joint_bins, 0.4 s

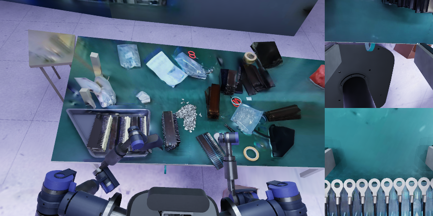R joints 112 -91 -80 -95 -24 106 58, 469 -399 19, 19 -33 -92, -87 -49 0, 86. L joints 54 97 -56 -107 -29 116 -78, 377 80 169, 7 -35 -93, 15 -92 36, 67. Camera -99 46 1339, 56 1 -83, 4 -100 2

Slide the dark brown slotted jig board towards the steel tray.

128 119 124 128 116 134 146 244 132 127 133 123 129 121 123 174
